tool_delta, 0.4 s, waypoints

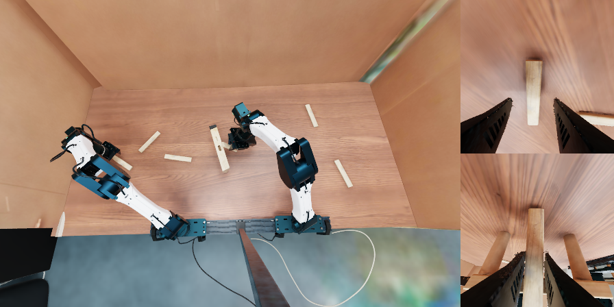R -16 839 329, -47 87 -14, 30 0 -96, 24. L -591 875 285, -4 100 3, 54 0 84, 57. Camera 917, -2 94 33, 100 2 0

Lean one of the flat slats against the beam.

R503501502500501501476 L489499526501494499500
